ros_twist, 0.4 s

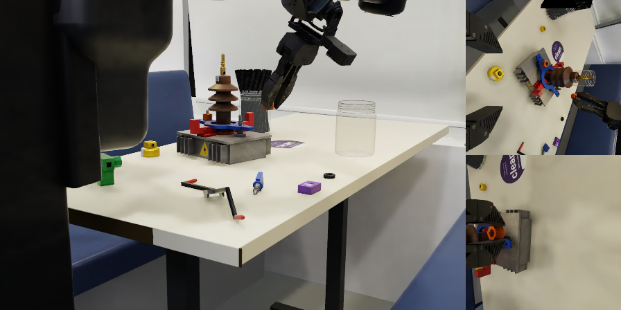R 477 -71 149, 8 50 -86, -98 18 2, 24. L 313 302 204, 46 -64 -61, -81 -59 0, 84. Camera -680 -699 297, 83 53 -21, 54 -84 0

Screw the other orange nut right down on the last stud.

right_twist: {linear: {x: -0.010, y: 0.107, z: 0.026}, angular: {x: 0.00, y: 0.00, z: 1.12}}
right_gripper: {position: 0.011}
left_twist: {linear: {x: 0.000, y: 0.000, z: 0.000}, angular: {x: 0.00, y: 0.00, z: 0.00}}
left_gripper: {position: 0.085}
